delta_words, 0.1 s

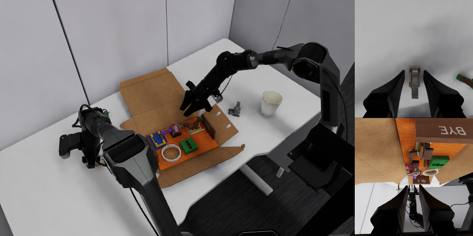R 32 763 679, -63 71 -32, 46 1 -89, 25. L -296 845 524, -22 97 -5, -21 0 98, 42. Camera 879, 0 76 64, 100 0 0

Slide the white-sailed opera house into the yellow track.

R right 0 open 1 L down 4 tipaway 0 open 1
